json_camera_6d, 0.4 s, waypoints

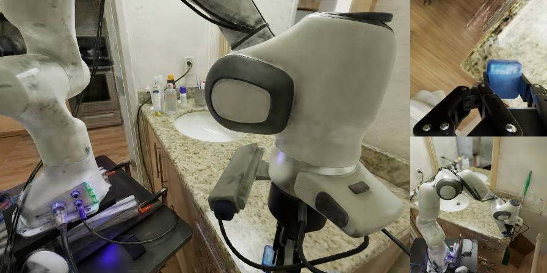R 122 205 329, -2 90 44, 41 -40 82, 40. Camera 382, 1 -90 -45
{"arm": {"position": [0.122, 0.205, 0.329], "rotation": [-0.913, -0.194, 0.359, 0.408, -0.396, 0.823], "gripper": 0.040}}

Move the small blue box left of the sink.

{"arm": {"position": [0.178, 0.125, 0.507], "rotation": [-0.998, 0.001, -0.066, -0.060, -0.443, 0.895], "gripper": 0.000}}
